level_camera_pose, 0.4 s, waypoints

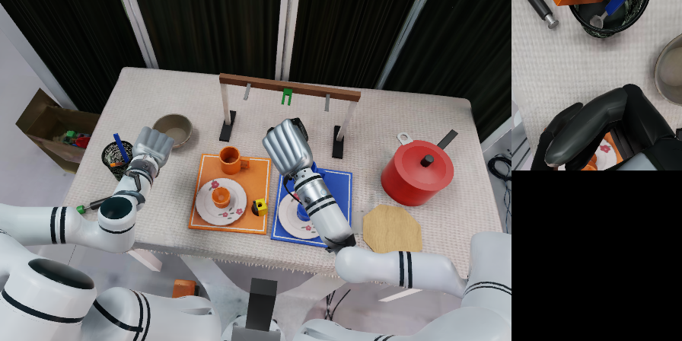R 79 628 413, 0 84 54, -65 -41 64, 27, tips -22 100 115, -40 122 135, -37 79 86, -44 88 62, -63 86 55. L -243 729 405, -9 100 0, 24 2 97, 30, tips 5 93 116, 25 119 141, 24 83 82, 40 84 70, 57 81 61. Camera 834, 0 88 47, 100 0 0
R520657353500584554435459564027t500500500i500500500m500500500r500500500l500500500 L439682351491600500524502597030t500500500i500500500m500500500r500500500l500500500

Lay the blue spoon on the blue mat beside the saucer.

R519656354471590534457457579028 L424676361515597480493521597031
